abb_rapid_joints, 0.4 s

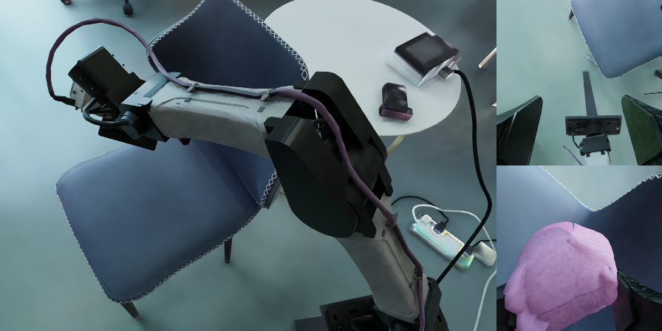R joints 47 134 107 -23 22 -30, 445 78 660, 68 18 -71, 71 -42 56, 66. L joints 12 87 109 -86 6 10, 280 332 899, 45 -1 -89, 0 -100 1, 87. Camera 31 -6 1162, 47 -16 -87, -19 -98 8
T_ROB_R: MoveAbsJ [47.3,134.2,107.2,-23.4,22.1,-29.5], vmax, fine, tool0;
T_ROB_R: g_MoveTo 66.4;
T_ROB_L: MoveAbsJ [11.7,86.5,109.2,-86.2,5.7,10.3], vmax, fine, tool0;
T_ROB_L: g_MoveTo 87.0;

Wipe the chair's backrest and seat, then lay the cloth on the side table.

T_ROB_R: MoveAbsJ [40.3,124.4,93.7,6.3,20.9,-63.2], vmax, fine, tool0;
T_ROB_R: g_MoveTo 59.9;
